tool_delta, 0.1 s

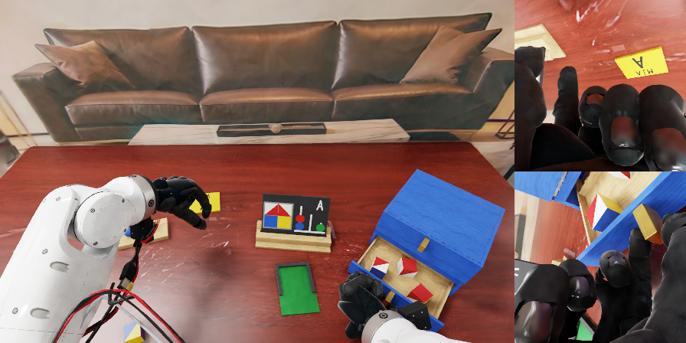R 265 590 241, 79 56 25, 42 -22 -88, 10, tips -46 -145 166, -21 -159 155, -30 -151 102, -14 -149 95, -3 -130 70. L -112 489 373, 63 76 -17, -1 22 97, 23, tips -22 140 199, -9 161 188, -1 133 118, 2 131 100, 14 126 83. Camera 616, 0 68 73, 100 0 0

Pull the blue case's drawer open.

R494503491500500500490t500500500r500500500 L500500500500500500503i500500500m500500500l500500500
